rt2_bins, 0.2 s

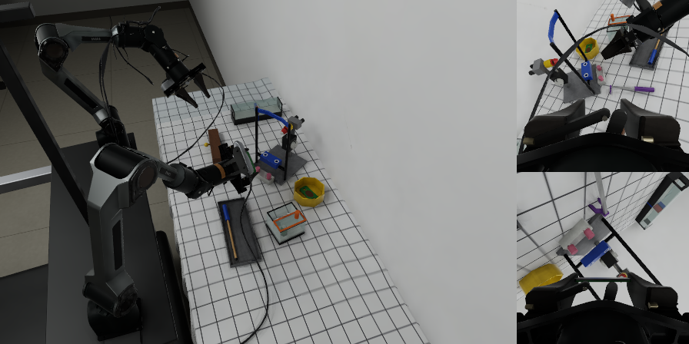R 382 18 115, 79 50 -36, -19 76 62, 67. L 283 203 232, 48 -58 -66, -87 -39 -30, 40. Camera 199 -694 836, 20 67 -72, 96 -28 0

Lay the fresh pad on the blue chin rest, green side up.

0 143 137 127 86 109 151 185 114 154 133 154 110 142 150
